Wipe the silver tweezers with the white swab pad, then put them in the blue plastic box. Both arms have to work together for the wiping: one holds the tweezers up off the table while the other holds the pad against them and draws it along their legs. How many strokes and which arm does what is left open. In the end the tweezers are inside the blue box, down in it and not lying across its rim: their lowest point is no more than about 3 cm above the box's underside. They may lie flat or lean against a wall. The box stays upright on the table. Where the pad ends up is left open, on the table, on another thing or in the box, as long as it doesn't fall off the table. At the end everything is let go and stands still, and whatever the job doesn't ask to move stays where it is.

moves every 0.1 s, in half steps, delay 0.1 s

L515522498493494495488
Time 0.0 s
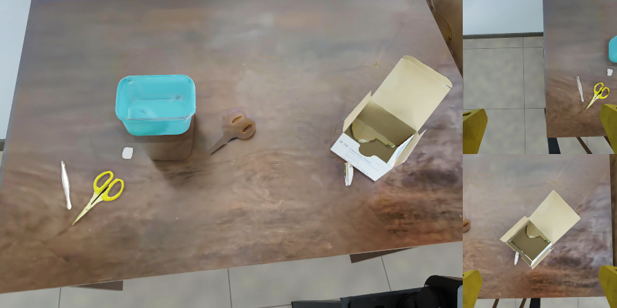C566 R581566315493589545599502511095 L406563293496588547599499511094

L529542498485488490488
L548570501478484485477
L557580505477482483483
L561596512475480484474
L564604520477480488483
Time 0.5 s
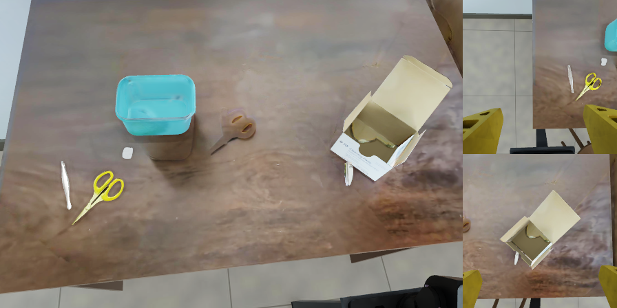C566 R581566315493589545599502511095 L416577292501594533598493516059

L562612525481480490478
L561616528483482494486
L557616528485482497485
L557618528486484499492
L551616522487484501494
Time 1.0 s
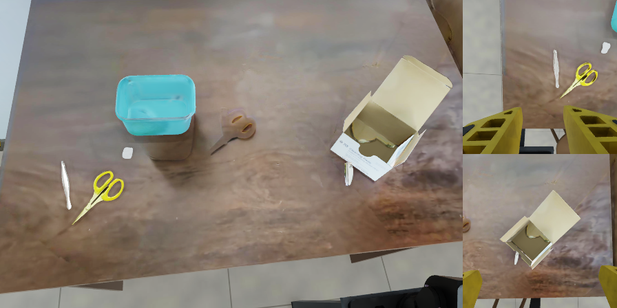C566 R581566315493589545599502511095 L429602294504599515597493523030

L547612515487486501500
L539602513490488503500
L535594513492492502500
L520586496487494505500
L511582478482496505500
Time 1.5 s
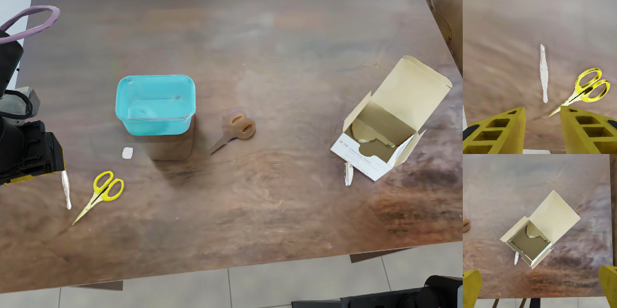C566 R581566315493589545599502511095 L437623294503600503596496527029

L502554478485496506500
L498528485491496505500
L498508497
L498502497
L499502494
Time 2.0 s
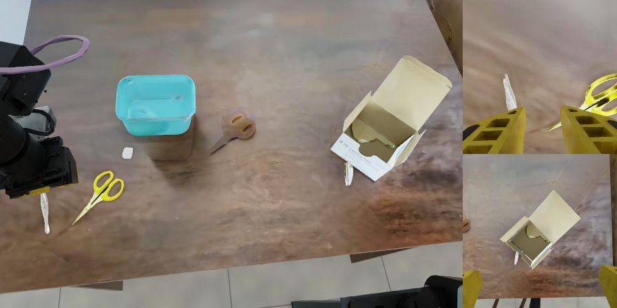C566 R581566315493589545599502511095 L438629292502600499596499529029

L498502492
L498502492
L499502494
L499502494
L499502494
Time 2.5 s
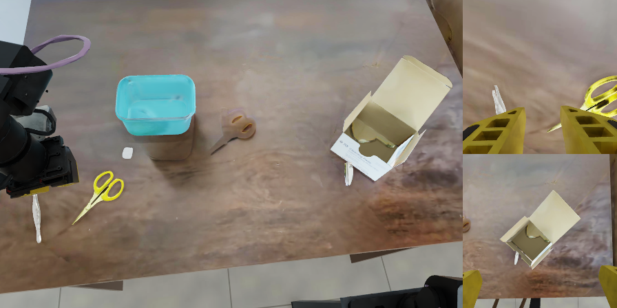C566 R581566315493589545599502511095 L438629292500600499596500529029

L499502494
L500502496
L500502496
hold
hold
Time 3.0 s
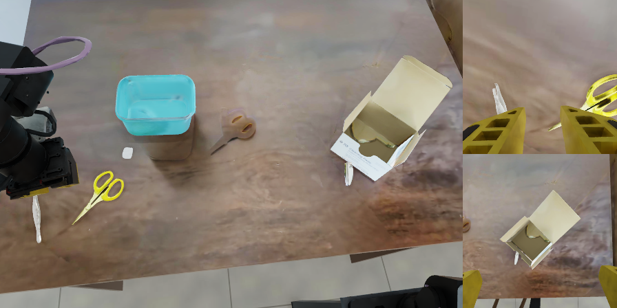C566 R581566315493589545599502511095 L438629292500600498596500529029

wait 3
L492500486
L485500469
L476498452
L474488448506502499500
L466484443510500497500
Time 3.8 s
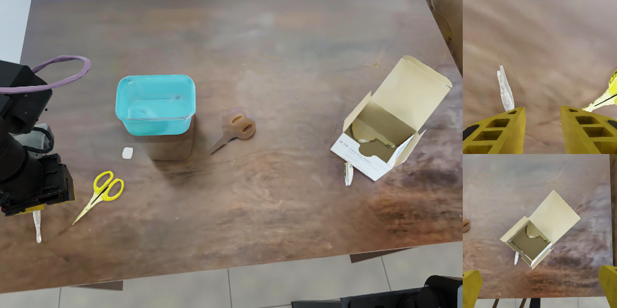C566 R581566315493589545599502511095 L435631283499600494596502529029

L460486435508498498500
L470490455506500499500
L485490481
L495492503504504500500
L497494506
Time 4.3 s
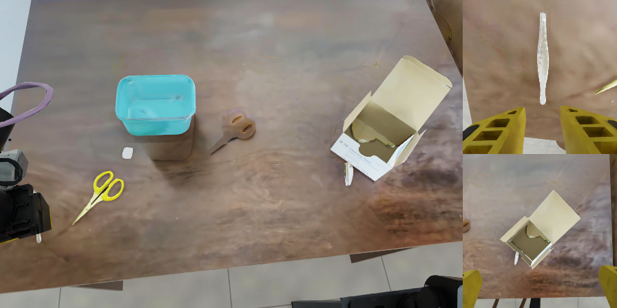C566 R581566315493589545599502511095 L431630274500600496595501530029

L497494506
L498494508
L497494506
L497494506
L499494507
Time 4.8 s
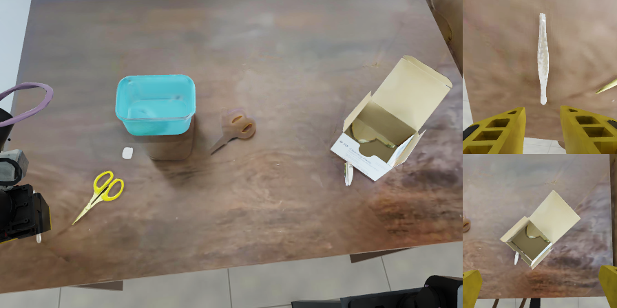C566 R581566315493589545599502511095 L430630274500600496596501529029

L501494506
L500496504
L500496504
L500498504
L500498504
L500498504
L500498504
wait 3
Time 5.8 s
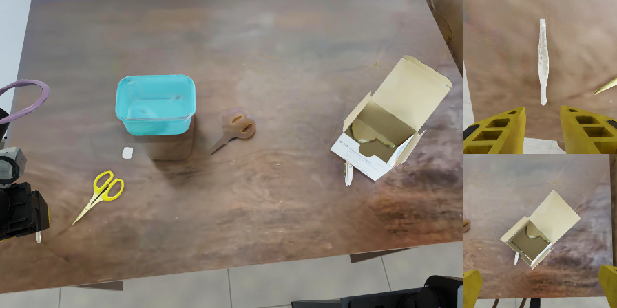C566 R581566315493589545599502511095 L430629275500600498596501529029

hold
L500504504
L500510509503500498500
L500514512503502498500
L501516511
L503522505
L503526501
L502526499
L500528491
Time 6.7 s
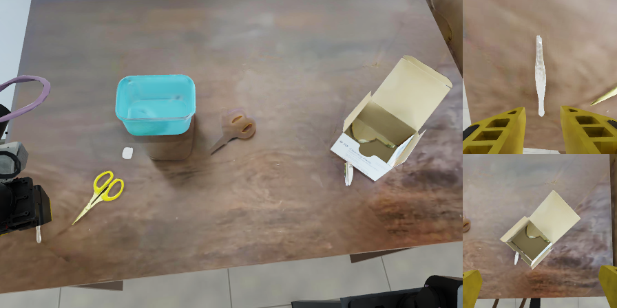C566 R581566315493589545599502511095 L430631278500600501596499529029

L499530482493502499500
L499532478491502500500
L500528479491502500500
L500528484493502499500
L500526484493502499500
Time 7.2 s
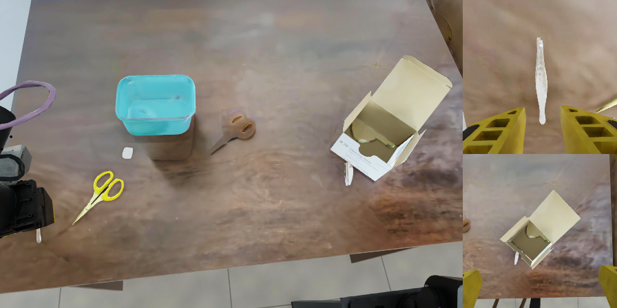C566 R581566315493589545599502511095 L430633278500600500596500528029

L500528484493500499500
L500528484493500499500
L500528484493500499500
L500528484494500501500
L500528484
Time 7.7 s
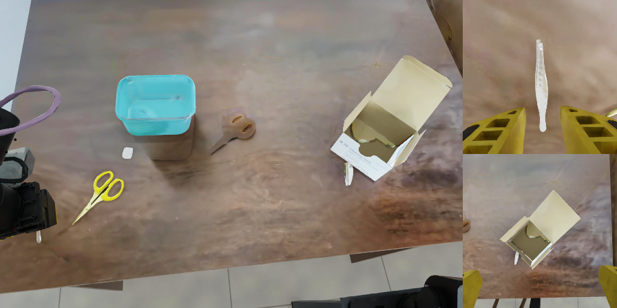C566 R581566315493589545599502511095 L430636278500600500596500528029

L500528484
L500528484493500499500
L500528484493500499500
L500500500500500500500
hold
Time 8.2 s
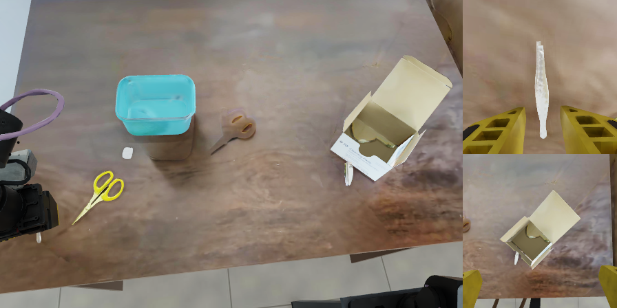C566 R581566315493589545599502511095 L430637278500600500596500528029

L500498500
hold
L500502500500500500472
L501504497500500500472
L501506497500500500488
L500506496498500501495
R482506501499484489500 L499504494498500501495
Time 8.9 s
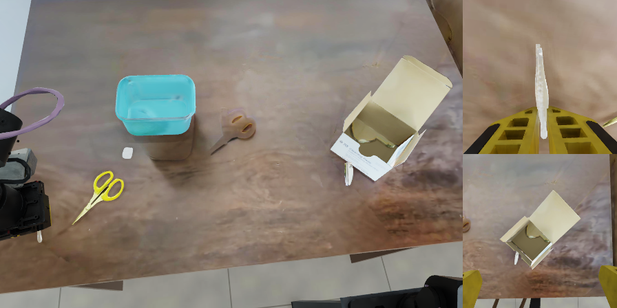C566 R581566315493589545599502511095 L430637278500600501596500528005

R464512502500470479500 L501504493
R432522501499448469490 L499484482493500499496
R416528501497434463490 L500466470489498497496
R401530502500424459488 L507440492505494488496
R395534504500420459493 L515422515520490478496
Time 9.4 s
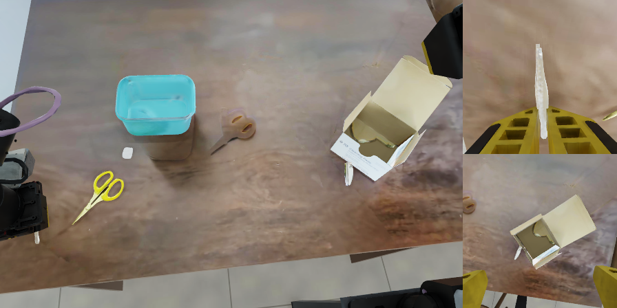C566 R566569314492591541589488543083 L429633277500600501596500529005

R390542504499418457490 L525408525534484463496
R388544505499416457493 L532402525541480450496
R388544505502416458490 L535394533552480441496
R388544505503414460493 L538386548563482436496
R388544505504414461490 L535380554572488435496
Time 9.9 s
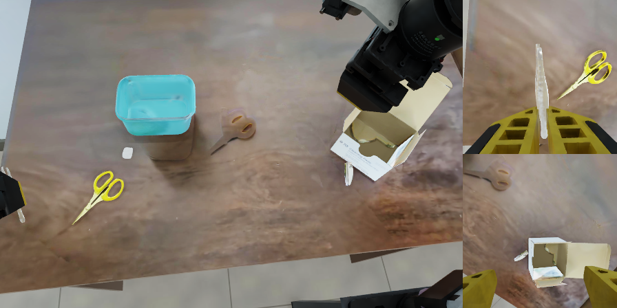C566 R540578313492594534547474584067 L431613283522592533587466536005

R387542506506412462493 L534378557578494434496
R387540506507410464490 L531376551582502438496
R386538504507408464493 L529368552588510444496
R387542503507408464490 L525354550596518454496
R387546503506408462493 L520340548603524463496
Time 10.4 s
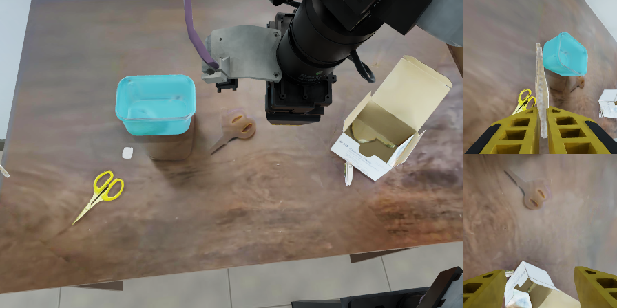C566 R515589312495595530487470595052 L432593292542554573566427515005

R390552499505408460491 L522330536614532478496
R390554499505406460495 L526322522622540489496
R392558498505406460495 L536328498626548508496
R393560497505406460500 L542330481633552522496
R397562495504406459500 L525404511590546510496
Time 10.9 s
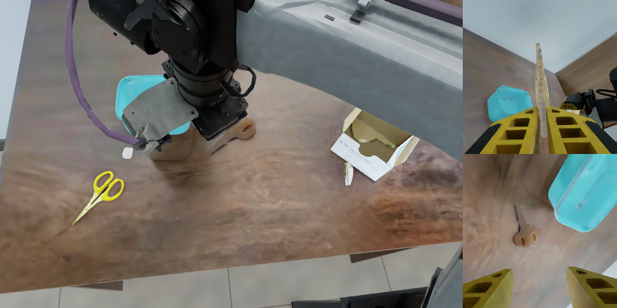C566 R491602311499596529433477570042 L433571298555503583557426465005

R404564492504408457500 L508480544545542495496
R415564488503412455500 L504502537529534495496
R429566482500418454500 L507504517520526498496
R430564486502428462500 L514482488523516504496
R428564494504438470500 L520450470531512510496
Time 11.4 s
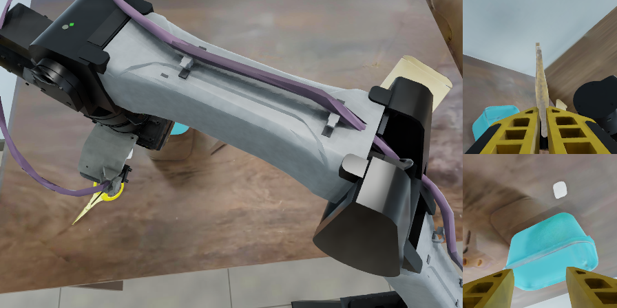C566 R468614310499595533404490527042 L432573307566491574545426450005

R443566497506452478500 L514466476522508511496
R457570496505464481500 L512482484513506507496
R492578490502476478500 L509488488509504504496
R504582491499484482500 L506492490506504503496
R516562491500490484500 L505498493
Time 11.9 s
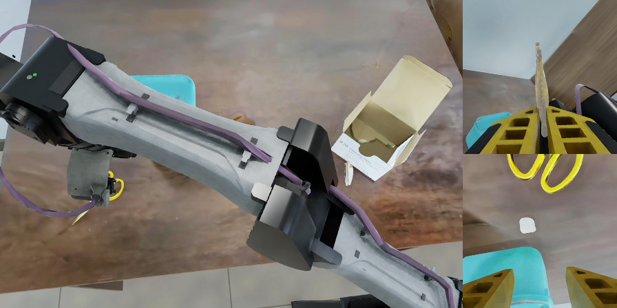C566 R459629310500594534400498506042 L433569305569486571546433442005

R509524495502492492500 L503502496
R494482501505494502500
R496474500505496502500
R501474497
R503474496
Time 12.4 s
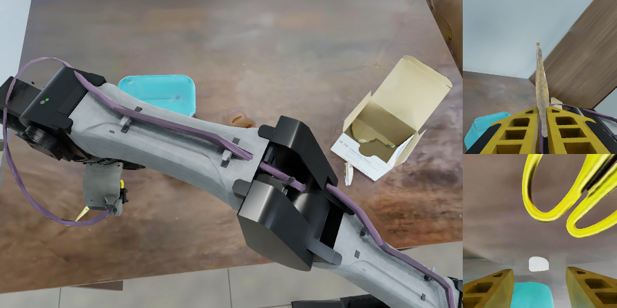C566 R460635309502594533400501505042 L434569304570486570546434441005

R503476496
R504480495
R504482495
R503486498
R503494501
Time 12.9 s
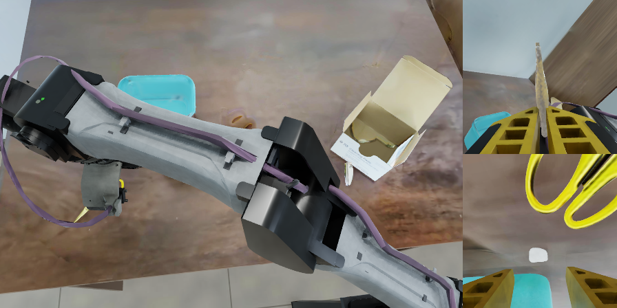C566 R460632309502594535400501503042 L434569304570486570546434441005

hold
R502506499
R502506499
R502506499
R502506499
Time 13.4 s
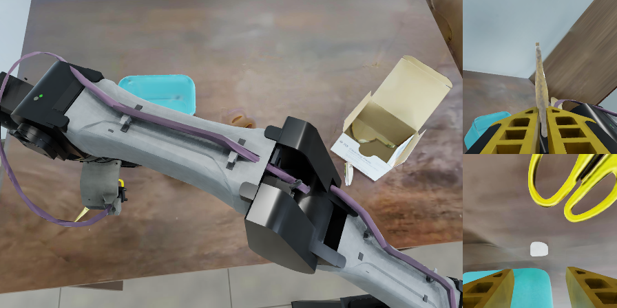C566 R460631309502594535400501503042 L434569304570487570546433441004

R502506499
R502506499
R502506499
R500506500
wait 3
R496506505499500503492
R495510507500498504492
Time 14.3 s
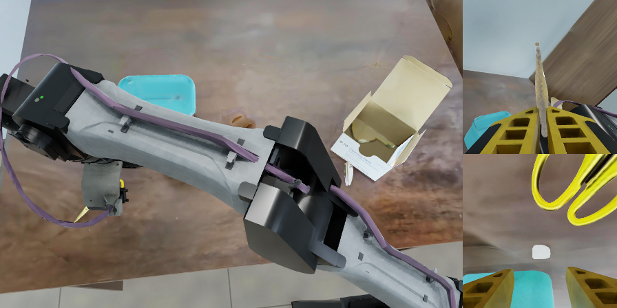C566 R460632309502594534400501503038 L434569304570487570546433442004

R494516510
R496510509
R493504508
R498510505
R504514503500500500500
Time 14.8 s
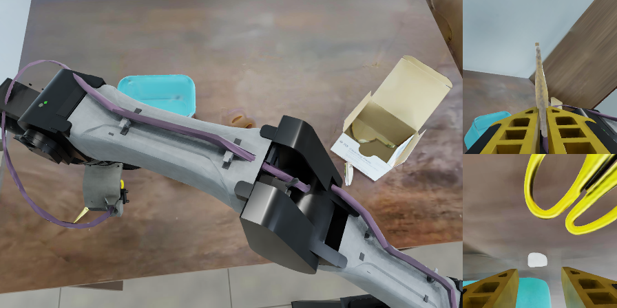C566 R460635309502594535400501502034 L434569304570487570546433442004

R505510504
R501502506
R499504507
R501506506
R501510506
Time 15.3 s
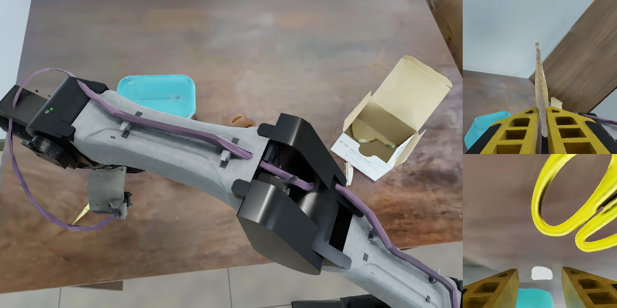C566 R461637309502594535400501502034 L434569304570487570546433442004

R500500500
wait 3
R501504502
R501508502
R501508502500500500474
R501508502500500500474
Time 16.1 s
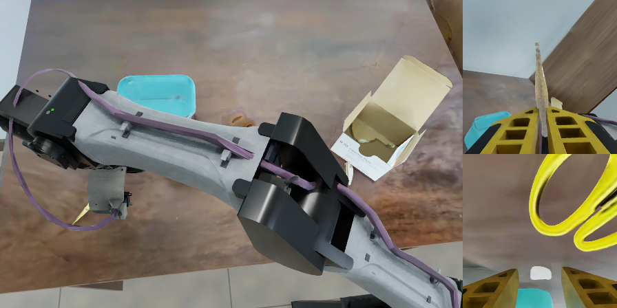C566 R460637309501594535400500502022 L434569304570487570546433442004

R501508502500500500487
R503508501499500498493
R504508500499500498494
R504508500499500498494
R504508500
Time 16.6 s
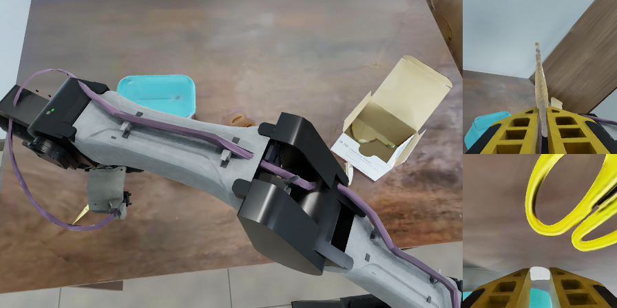C566 R460637309501594535400500502015 L434569304570487570546433442004

R504508500
R504504500
R503500501
R512486498500500500490
R520472496502500503490
R546454488500500500490
R560438485
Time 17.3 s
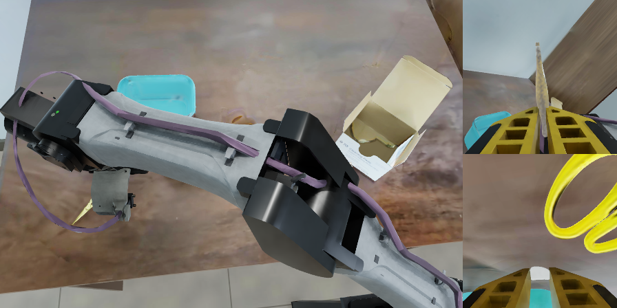C566 R465637307503594534400503502014 L434569304570487570546433442004

R555416488499508510490
R551404492499516519490
R537402497496534530490
R537410493492550534490
R525412495486568544490
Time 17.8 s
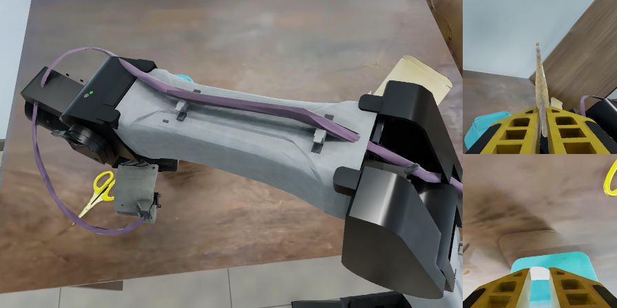C566 R476621305499594534401494513014 L434569304570487570546433442004

R519412494482580549490
R516410496479586553490
R513408499477586554490
R509406500476586557490
R505402504477586558490
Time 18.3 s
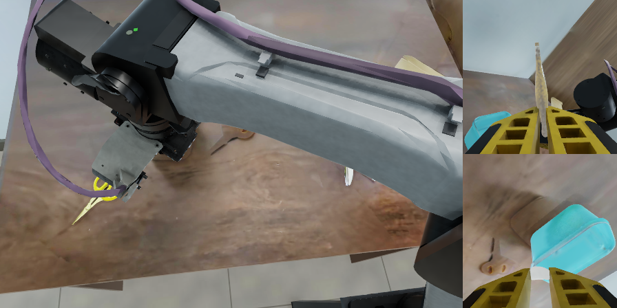C566 R481606307488595529423473558014 L434569304570487570546433442004

R500400504477586561490
R500400504475586562490
R498402505471584564490 L513510511500492500496
R499404507469582563490 L523520521499484498496
R498406508467582564490 L549522526502482499496
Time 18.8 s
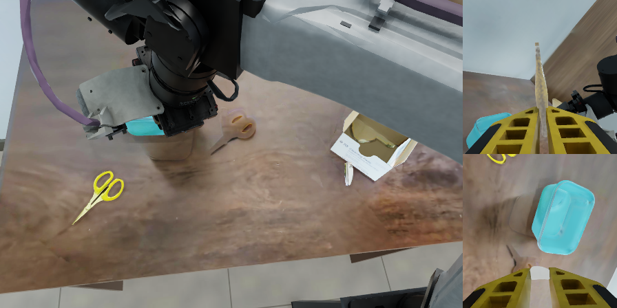C566 R485591309473593527472466590014 L435570305568486572548433443004

R493406508468580566490 L565520526504482500496
R493408508466578567490 L578522525504482500497
R492408511467576569490 L583526525502480499497
R494416517468572566490 L590522521504484500496
R495426519470568562490 L590518521508486498497
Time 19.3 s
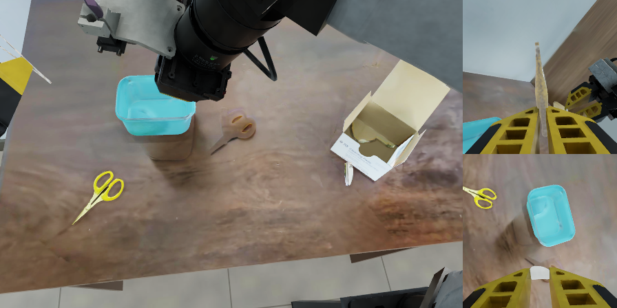C566 R488578311458586528526482595014 L454574308566485574549434443004

R482440512475556555490 L591518520508488498497
R472452507482544549490 L594512517511490496497
R458474491485528536490 L608522509506500499497
R454494480490516524490 L623532503501510502497
R458492482494508517490 L586512503503508501497
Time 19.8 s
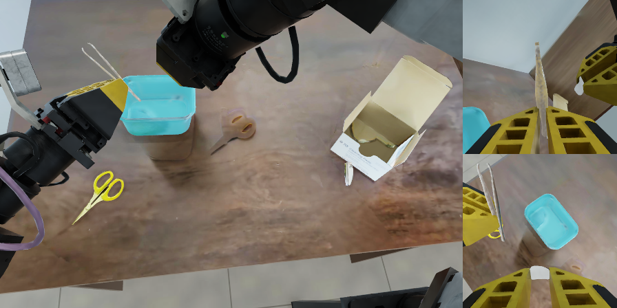C566 R488576311451582530553500585014 L478586309569491572549433445004

R466484489499504514490 L543488504508504498497
R474474503502504515490 L507472505511498496497
R479474507503504514490 L501470506510498494497
R479474507503504514490 L505472504510500494497
R479474507505502513490 L506474503509502495497
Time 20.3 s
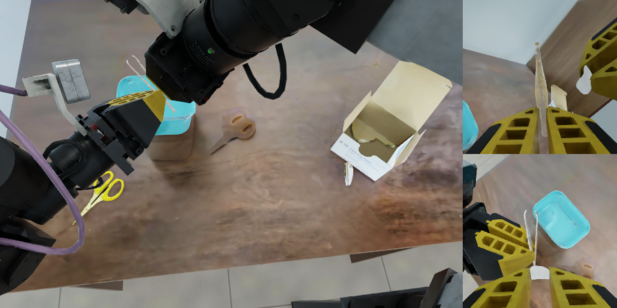C566 R487577309450582529554503584014 L483587309570492571549433444004

R481476506504502511490 L505478502507502496497
R484480504503500510490 L504490500
R489484501504500507490
R493488499 L503504498
R496494497 L502504499
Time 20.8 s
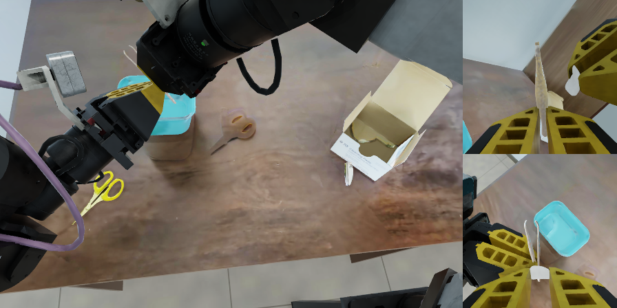C566 R484575310447579531555504583014 L483584309569488571548434442004

L502504499
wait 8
R494502506501498502490
R485506510502500503490
R482518512
R480532513500500500490
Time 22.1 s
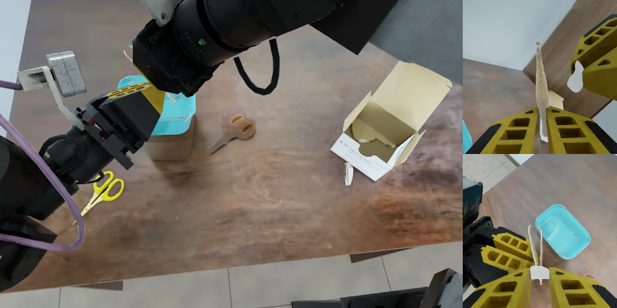C566 R483573310445577532555504584014 L483584309569488571548434442004

R483542510
R484550509493498492500
R488550507491498489508
R488546507490500487508
R500500500500500500507
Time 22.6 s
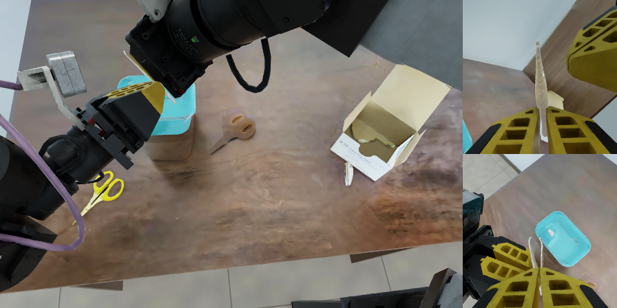C566 R481574312444576533555504584005 L483584309569488571548434442004

R500500500
hold
R500508500
R500514500
R500516500
